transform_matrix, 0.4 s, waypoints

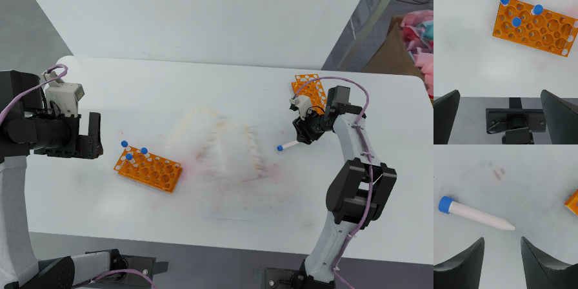R 493 -307 64, 33 37 -87, 76 -65 1, 40. L 270 326 322, 48 2 -88, 0 -100 -3, 87. Camera 48 -17 854, 43 3 -90, 8 -100 1
right matrix: 0.562 0.758 0.331 0.493 0.663 -0.652 0.368 -0.307 0.495 0.012 -0.869 0.064; gripper: 0.040
left matrix: 0.876 -0.001 0.482 0.270 -0.014 -1.000 0.023 0.326 0.482 -0.027 -0.876 0.322; gripper: 0.087

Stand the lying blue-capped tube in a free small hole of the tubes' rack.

right matrix: 0.194 0.956 0.221 0.482 0.958 -0.233 0.168 -0.291 0.212 0.179 -0.961 0.078; gripper: 0.041
left matrix: 0.875 -0.001 0.484 0.270 -0.014 -1.000 0.023 0.326 0.484 -0.027 -0.875 0.322
